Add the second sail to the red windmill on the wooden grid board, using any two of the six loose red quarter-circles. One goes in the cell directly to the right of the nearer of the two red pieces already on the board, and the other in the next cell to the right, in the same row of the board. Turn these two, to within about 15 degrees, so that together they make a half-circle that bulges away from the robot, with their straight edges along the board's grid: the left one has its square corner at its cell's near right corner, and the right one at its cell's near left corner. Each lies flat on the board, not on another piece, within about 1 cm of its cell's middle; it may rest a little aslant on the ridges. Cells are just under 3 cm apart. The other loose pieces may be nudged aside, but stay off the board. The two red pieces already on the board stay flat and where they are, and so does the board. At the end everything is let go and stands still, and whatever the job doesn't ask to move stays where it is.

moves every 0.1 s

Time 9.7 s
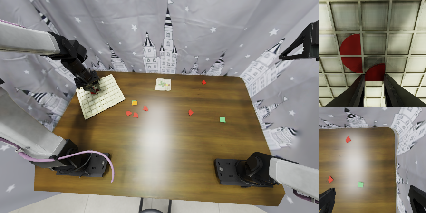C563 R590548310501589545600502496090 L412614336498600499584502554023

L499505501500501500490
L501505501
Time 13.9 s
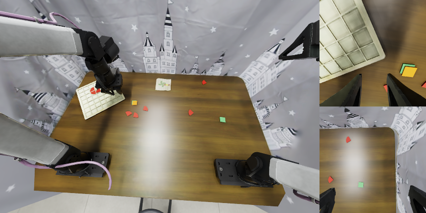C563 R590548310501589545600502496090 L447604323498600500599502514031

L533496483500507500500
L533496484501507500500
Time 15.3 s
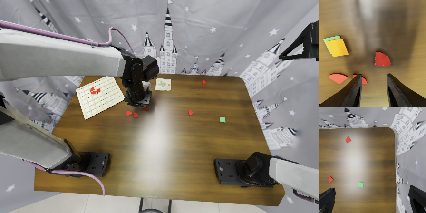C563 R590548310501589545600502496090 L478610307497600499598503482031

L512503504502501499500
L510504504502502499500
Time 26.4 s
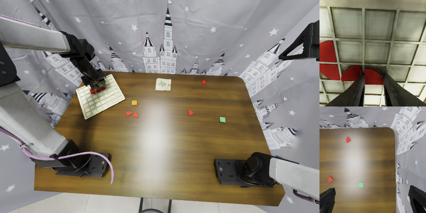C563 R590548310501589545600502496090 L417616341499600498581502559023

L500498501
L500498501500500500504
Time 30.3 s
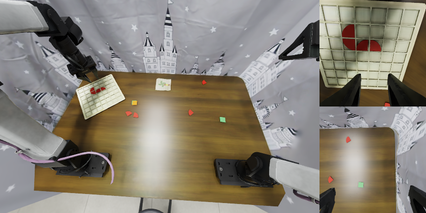C563 R590548310501589545600502496090 L417596339499600499581502559033

hold
hold
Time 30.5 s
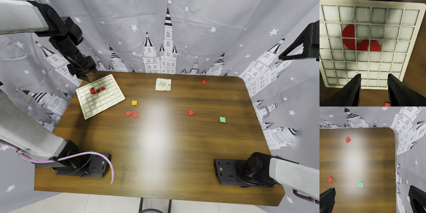C563 R590548310501589545600502496090 L417596339499600499581502559033

hold
hold
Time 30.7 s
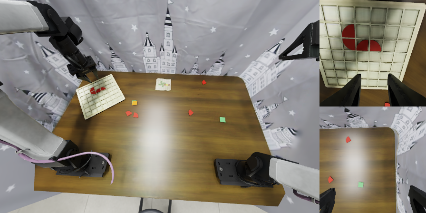C563 R590548310501589545600502496090 L417596339499600499581502559033

done
